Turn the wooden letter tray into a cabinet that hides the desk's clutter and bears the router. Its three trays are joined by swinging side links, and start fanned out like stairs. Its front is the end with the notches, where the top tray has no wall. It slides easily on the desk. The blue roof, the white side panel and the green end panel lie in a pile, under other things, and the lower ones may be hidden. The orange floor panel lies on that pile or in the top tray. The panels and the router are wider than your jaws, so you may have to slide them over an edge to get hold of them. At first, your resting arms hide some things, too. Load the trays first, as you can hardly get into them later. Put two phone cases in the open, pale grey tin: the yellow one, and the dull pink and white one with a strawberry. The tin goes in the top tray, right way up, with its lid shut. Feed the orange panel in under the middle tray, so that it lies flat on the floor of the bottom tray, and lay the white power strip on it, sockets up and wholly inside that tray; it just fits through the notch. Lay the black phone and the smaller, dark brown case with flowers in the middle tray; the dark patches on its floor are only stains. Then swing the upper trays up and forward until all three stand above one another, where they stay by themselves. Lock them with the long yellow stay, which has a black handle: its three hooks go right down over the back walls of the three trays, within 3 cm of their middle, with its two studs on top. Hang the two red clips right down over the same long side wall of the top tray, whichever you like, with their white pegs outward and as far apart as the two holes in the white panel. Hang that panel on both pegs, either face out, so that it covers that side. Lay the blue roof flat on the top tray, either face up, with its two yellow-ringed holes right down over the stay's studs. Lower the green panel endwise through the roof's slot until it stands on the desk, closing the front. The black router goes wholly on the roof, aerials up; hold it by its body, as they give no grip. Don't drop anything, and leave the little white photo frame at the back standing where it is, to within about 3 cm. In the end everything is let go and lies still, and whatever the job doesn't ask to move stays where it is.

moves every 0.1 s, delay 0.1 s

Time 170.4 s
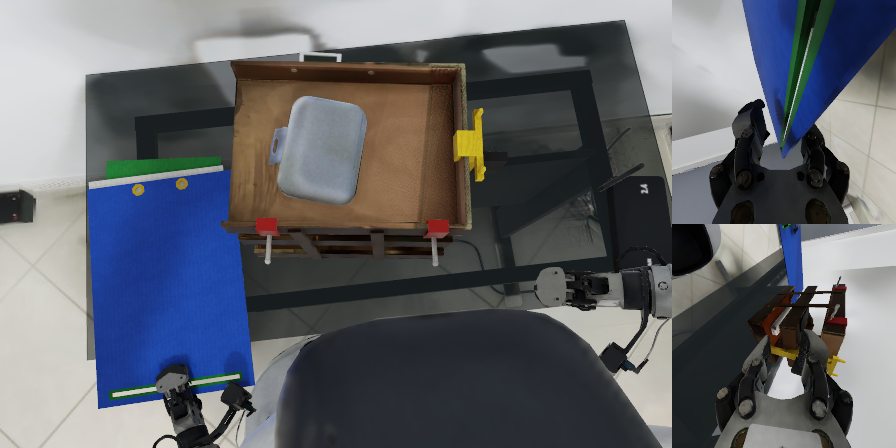C578 R578710265409541505460410515039e641618222 L422765234461531587513595472043e414676156

L500500500500500500460
L500500500500500500469
L500500500500500500484
L501500499500500500484
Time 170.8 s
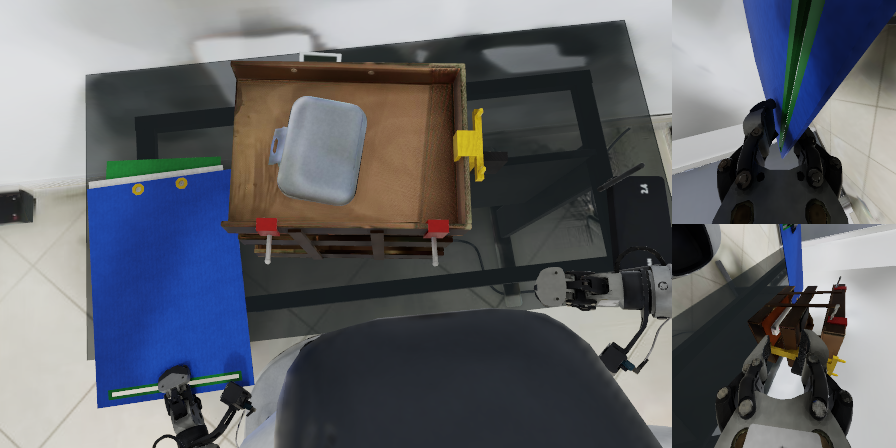C578 R578710265409541505460410515039e641618222 L422765235461531587513595472016e414675156

L501501499500500500484
L500501499
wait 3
L499492500
L498484501501500501490
L497475503502500501490
L495472505502500501486
L492464507503500501488e491478489
